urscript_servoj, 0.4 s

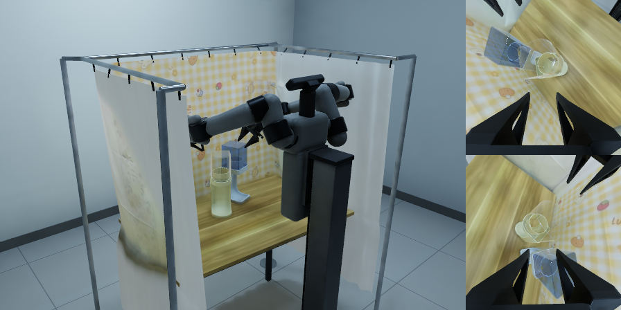R joints -62 69 -68 -118 15 2 -35, 439 -77 356, 29 63 -72, 86 16 48, 46. L joints -58 44 -46 -79 5 -32 -77, 507 113 363, -5 -53 -85, -68 64 -36, 46. Camera -989 1159 981, 73 -60 -34, -64 -77 0
servoj([-1.0784, 1.2001, -1.1806, -2.0618, 0.2657, 0.0267, -0.6094]) # right
rq_move(124) # right
servoj([-1.0104, 0.7655, -0.8115, -1.3782, 0.0848, -0.5575, -1.3477]) # left
rq_move(125) # left

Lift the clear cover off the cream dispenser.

servoj([-0.8996, 1.2742, -1.1961, -2.2401, 0.4028, 0.1712, -0.1321]) # right
servoj([-0.9990, 0.6354, -0.7818, -1.2300, 0.1045, -0.4664, -1.4138]) # left
rq_move(126) # left
